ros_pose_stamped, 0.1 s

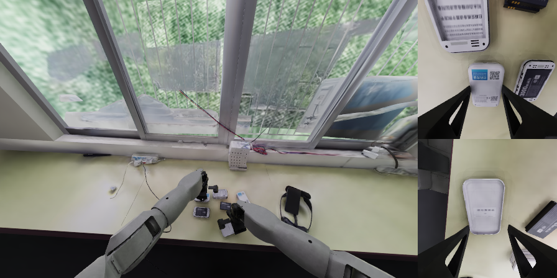R 434 -86 28, 1 0 -100, 96 29 1, 73. L 602 107 28, -7 -3 -100, -100 6 6, 59. Base. Camera 156 59 905, 77 1 -64, 0 -100 0
right_pose: {position: {x: 0.4336, y: -0.0862, z: 0.0280}, orientation: {x: 0.595, y: 0.804, z: 0.003, w: 0.003}}
right_gripper: {position: 0.0733}
left_pose: {position: {x: 0.6025, y: 0.1068, z: 0.0277}, orientation: {x: 0.687, y: -0.726, z: -0.014, w: 0.033}}
left_gripper: {position: 0.0592}
base: {forward: 0.0000, left: 0.0000, turn_left: 0.000}

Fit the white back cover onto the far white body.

right_pose: {position: {x: 0.4319, y: -0.0843, z: 0.0265}, orientation: {x: 0.594, y: 0.804, z: 0.004, w: 0.002}}
right_gripper: {position: 0.0744}
left_pose: {position: {x: 0.6028, y: 0.1073, z: 0.0254}, orientation: {x: 0.689, y: -0.724, z: -0.012, w: 0.032}}
left_gripper: {position: 0.0518}
